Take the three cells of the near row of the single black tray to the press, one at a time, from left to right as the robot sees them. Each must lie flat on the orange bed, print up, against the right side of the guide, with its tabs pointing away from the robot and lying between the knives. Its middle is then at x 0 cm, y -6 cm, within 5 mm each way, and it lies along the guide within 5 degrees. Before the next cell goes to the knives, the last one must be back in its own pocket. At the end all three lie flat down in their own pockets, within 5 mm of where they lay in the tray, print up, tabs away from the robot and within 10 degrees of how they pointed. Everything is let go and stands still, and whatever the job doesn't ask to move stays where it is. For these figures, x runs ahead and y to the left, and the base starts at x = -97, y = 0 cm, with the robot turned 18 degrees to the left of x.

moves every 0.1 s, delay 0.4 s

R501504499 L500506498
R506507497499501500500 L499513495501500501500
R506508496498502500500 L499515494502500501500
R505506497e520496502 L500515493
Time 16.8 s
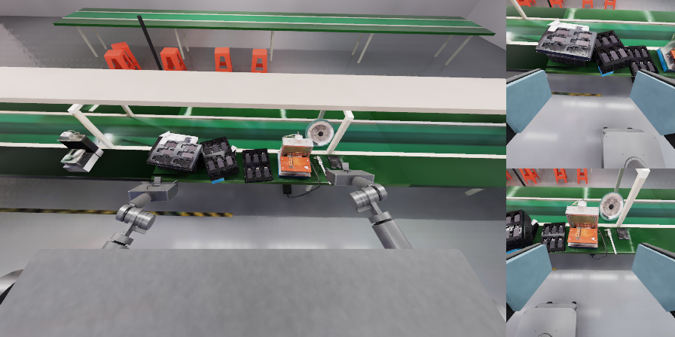C555 R604666370501568574600499499083e609628254 L403677359500566575600499501082e400631241 E500556

R505507497498501499500e525494502 L499514493501500500500
R508508496498501498500 L499515493502501500500
R506507497498502499500 L500516493501501501500
R506507497 L499514494501500501500
R506507497499501500500e513497500 L499514494
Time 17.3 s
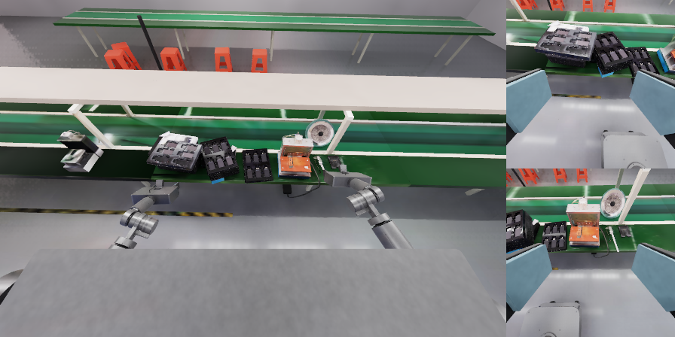C555 R604670368501569572600500498083e611628254 L403682358500563578600498501082e402631238 E500556

R506507496499502500500e513497500 L500516493501500500500
R506508496498502499500 L500516493502500501500
R506507497 L499514493
R506506497499501500500 L500514493501500500500
R506507497498502500500 L500515493
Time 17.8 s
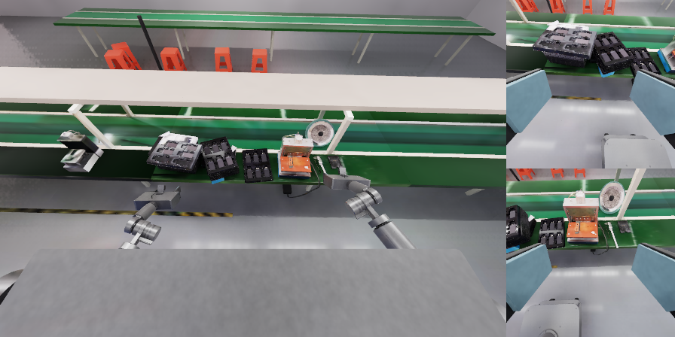C555 R604674367503571570600501495083e614627254 L403688356500560580600498501082e406631236 E500556

R506508497 L500516493501501501500
R505506497 L500513494
R506506497498501499500 L499514493501500500500
R506508497498502500500 L500514493
R506508497499502500500 L500516493501500501500
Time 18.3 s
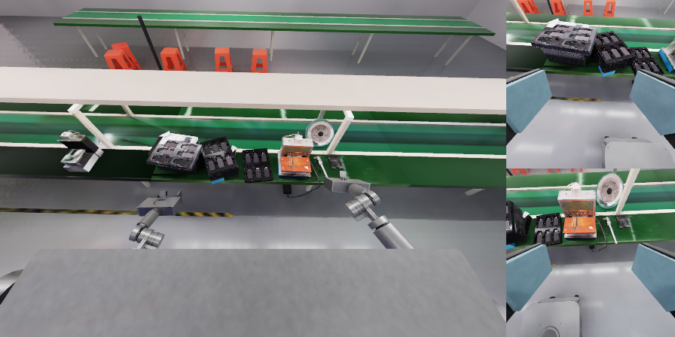C555 R606679365504573568600501493083e615627253 L403696353500558582600499501082e411631235 E500556

R506506497 L500514494
R506506497498501499500 L500513494501500500500
R506508496498502499500 L500514493502501500500
R506507497498502500500 L500516493502500501500
R506506497 L500514494
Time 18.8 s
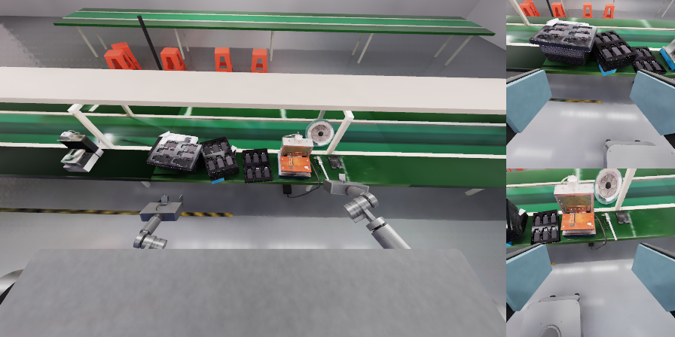C555 R606683363505574567600502491083e614627253 L403703351499555583600499501082e417630238 E500556

R506506497499501499500 L500513494501500500500
R506507497499502499500 L500514493
R506508497498502500500 L500515493501500500500
R506507497 L500513494
R506506497499501499500 L499513494501501501500
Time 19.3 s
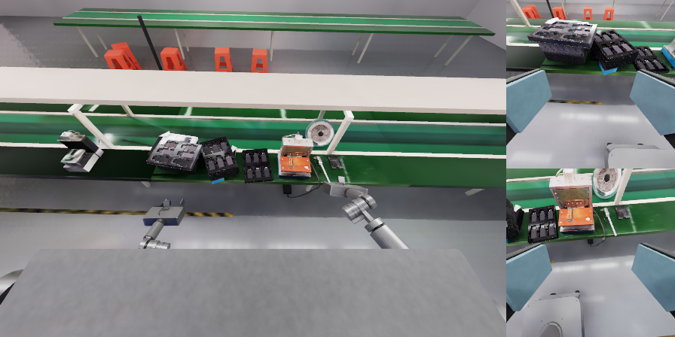C555 R607687362506576564599501489083e613627252 L403709349500551586600499501082e420629243 E500556

R506507496498502499500 L500514494502501501500
R506507497 L500515493502500500500
R506506498499501500500 L500512494
R506507497499502500500 L499512494501500501500
R507507497499502500500 L500514494
